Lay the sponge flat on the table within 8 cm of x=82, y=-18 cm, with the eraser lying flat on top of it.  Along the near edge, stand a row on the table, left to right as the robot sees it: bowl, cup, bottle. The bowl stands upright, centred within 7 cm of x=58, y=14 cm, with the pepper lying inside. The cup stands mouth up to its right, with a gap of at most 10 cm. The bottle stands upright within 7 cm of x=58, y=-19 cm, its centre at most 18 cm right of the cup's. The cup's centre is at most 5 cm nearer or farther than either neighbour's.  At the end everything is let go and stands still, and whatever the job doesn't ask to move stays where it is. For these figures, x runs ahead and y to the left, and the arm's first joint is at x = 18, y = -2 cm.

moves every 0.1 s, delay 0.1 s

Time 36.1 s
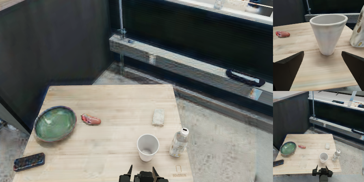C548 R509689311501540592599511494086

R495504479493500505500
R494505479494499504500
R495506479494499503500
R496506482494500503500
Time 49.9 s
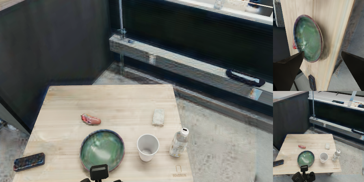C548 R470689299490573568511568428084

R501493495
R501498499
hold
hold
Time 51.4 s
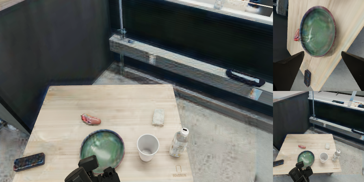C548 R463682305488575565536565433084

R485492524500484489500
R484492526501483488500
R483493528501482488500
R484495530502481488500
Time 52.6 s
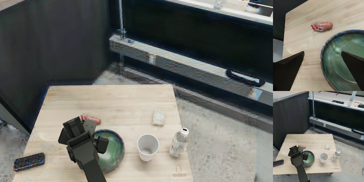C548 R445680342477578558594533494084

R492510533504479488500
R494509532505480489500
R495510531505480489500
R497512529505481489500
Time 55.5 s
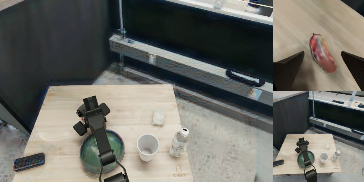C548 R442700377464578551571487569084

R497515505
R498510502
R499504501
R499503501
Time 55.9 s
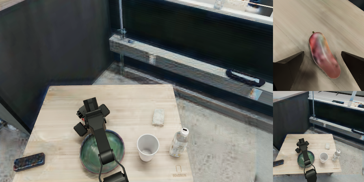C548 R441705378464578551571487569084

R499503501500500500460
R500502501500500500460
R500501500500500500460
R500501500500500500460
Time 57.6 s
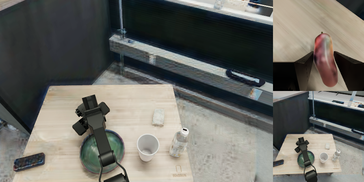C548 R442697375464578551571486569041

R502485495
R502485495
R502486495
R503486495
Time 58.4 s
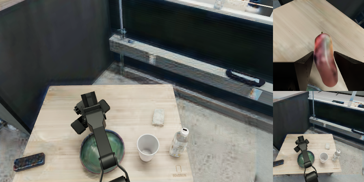C548 R443688372464578552571486569041

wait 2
R503500496499499499490
R509499483497495496490
R516498466494490493490
R523497451492486490490
R527498440491484490490
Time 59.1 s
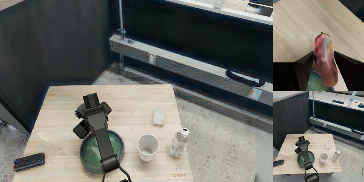C548 R448687363465583544563486576041

R528499435491484491490
R525501437491485492490
R521502447493487494490
R513501466495492497490
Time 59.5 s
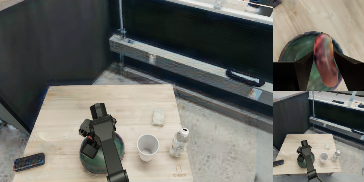C548 R459686339468591526544489589041

R505500486498497499490
R501499497
hold
hold
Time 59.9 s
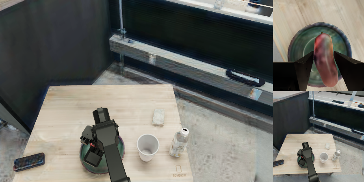C548 R461686333468592522539491592041

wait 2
R499506500
R499512501
R500516501
R499515501
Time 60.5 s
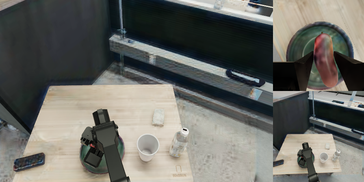C548 R461688333468592522539491592041

R499513501
R500513501
R500514501
R500515501
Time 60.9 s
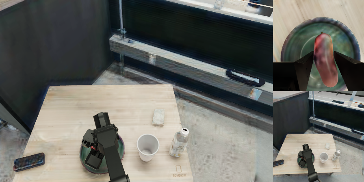C548 R461694333468592522539491592041

R499515501
R499512501
R499509500
R500506500
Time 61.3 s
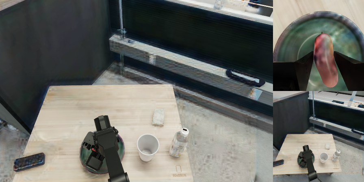C548 R461699333468592522539491592041

R500503500500499500533
R501501501500500500533
R500500501500500500531
R500500500500500500510
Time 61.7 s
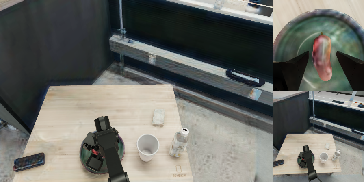C548 R461701333468592522539491592069

hold
hold
hold
hold
R500494499500500500512
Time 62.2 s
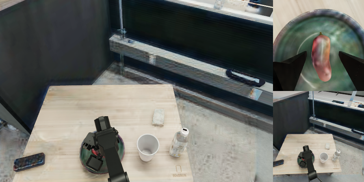C548 R461701333468592522539491592073

R501488499500500500512
R501484499500500500506
R501484500
R501485499
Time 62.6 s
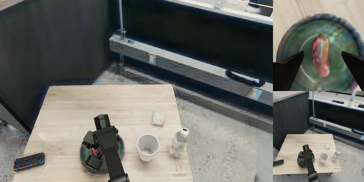C548 R461696333468592522539491592086

R501486499
R502485499
R501485499
R501485499
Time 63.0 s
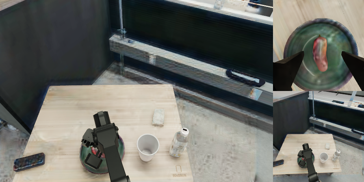C548 R461690333469592522539492592086

R502485500
R501491500
R500496500
hold
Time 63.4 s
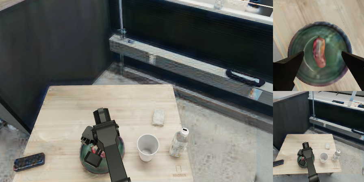C548 R462686333468592522539491592086

hold
R492500503500499501500
R469502508501496504500
R437504513502492507500
R408508511502489510500
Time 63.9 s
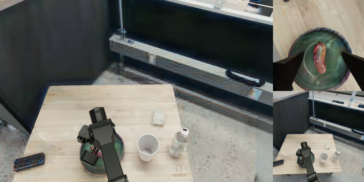C548 R454686335465591522536492593086

R390511503501487512500
R381515489500486513500
R384517476499486513500
R397518467499487511500
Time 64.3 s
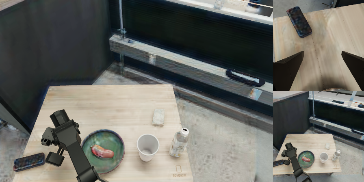C548 R410692333447584514520495598086

R421516466498489509500
R453510477498493505500
R482504491499497502500
R497500499
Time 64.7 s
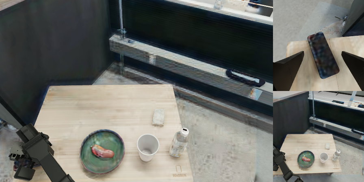C548 R383698321438578505507499600086

hold
hold
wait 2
R498506501
R496512500
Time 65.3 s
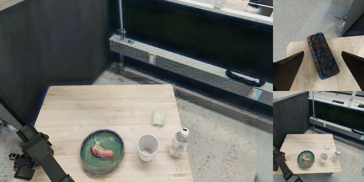C548 R383698322438578505507499600086

R496510500
R496511500
R495511501
R495512500
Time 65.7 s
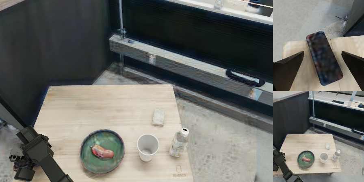C548 R381703322438578505506499600086

R497509500
R497506499
R498505500
R499503500500500500460
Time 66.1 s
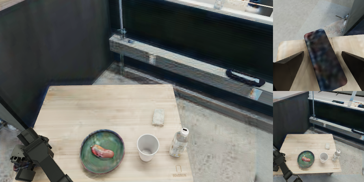C548 R380706322438578505507499600086

R500501501500500500460
R499500500500500500460
R499499500500500500460
R499500499500500500460
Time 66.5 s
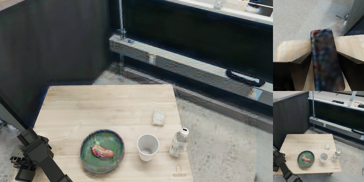C548 R380707322438578505507499600049

R500500500500500500460
R500500500500500500460
R502494499
R503489497
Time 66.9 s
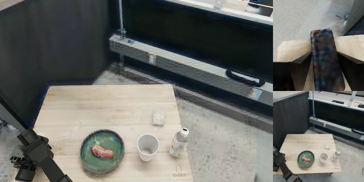C548 R380706322438578505507499600049

R504486497
R504486496
R505486496
R505487496
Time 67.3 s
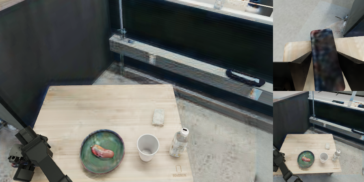C548 R381701320438578505507499600049

R503491498
R502497499
hold
hold
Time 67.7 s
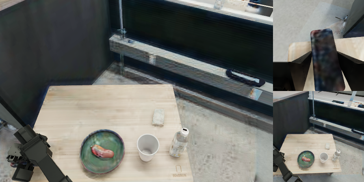C548 R382698320438578505507499600049

hold
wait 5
R506498508500503500490
R526495532500513499490
R554490562499526498490
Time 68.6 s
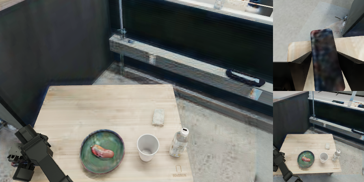C548 R384697322438578506510499600049

R586487586498538497490
R614482595499547498490
R639480592499554499490
R589487553499534499490
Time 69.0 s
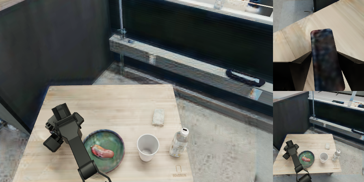C548 R421692356453581536561499580049

R599486543500535500490
R632481542501544501490
R603486531500534501490
R606485519501535500490
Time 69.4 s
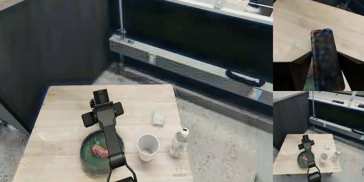C548 R468685376481580556594499534049

R612482508502538501490
R633480502504543502490
R610483495504535500490
R556491493502519500490
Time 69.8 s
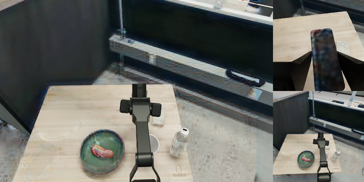C548 R513678380512578561598499483049

R521496497501508500490
R504500499
hold
hold
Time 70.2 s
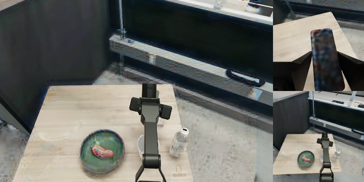C548 R522676378518578560596500472049

hold
hold
R502505502
R505510503
R507513504
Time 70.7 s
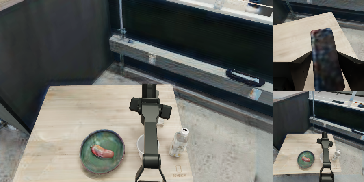C548 R522677379518577561596499472049

R507514503
R506513503
R507513503
R506514504
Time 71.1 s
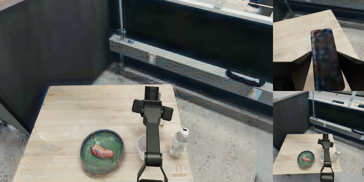C548 R525682380518577561596499472049

R507514504
R506514504
R507514503
R507514503
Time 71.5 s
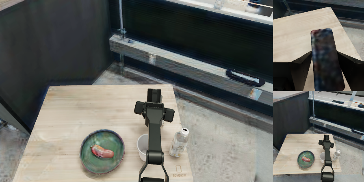C548 R528688382518577561596499472049

R506513504
R507513504
R507513503
R507514503
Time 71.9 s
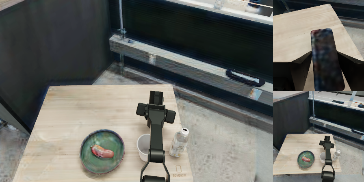C548 R531693383518577561596500472049

R507513503
R506513504
R506513504
R504510503
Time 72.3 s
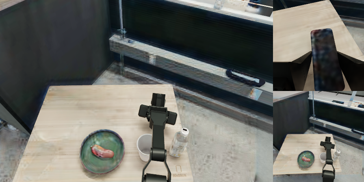C548 R533698384518578560596500472049

R502505502
R501503500500500500537
R500501500500500500537
R500501500500500500534
